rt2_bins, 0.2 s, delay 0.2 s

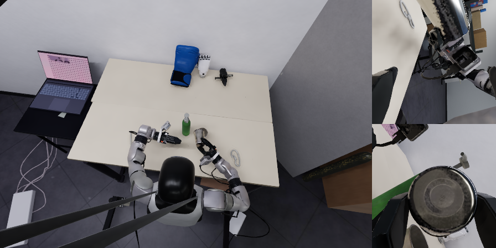R 291 -77 143, 60 78 18, 26 -40 88, 50. L 287 35 130, -10 -99 -11, -27 -8 96, 81. Camera -96 -24 1053, 47 3 -88, 11 -99 2

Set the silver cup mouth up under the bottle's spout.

0 121 136 125 128 120 133 224 127 128 126 124 136 132 1
